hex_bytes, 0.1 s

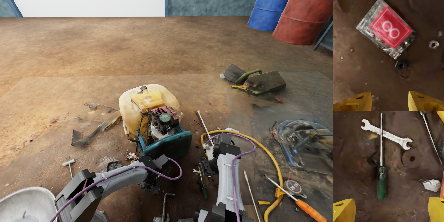R 218 712 294, -2 99 14, 99 0 14, 58. L -71 796 240, -2 100 -1, 92 1 -39, 29. Camera 1106, 1 72 70, 100 -1 0

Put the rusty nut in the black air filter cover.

8008008008008008005F87FA8068397FA8057FCB6A
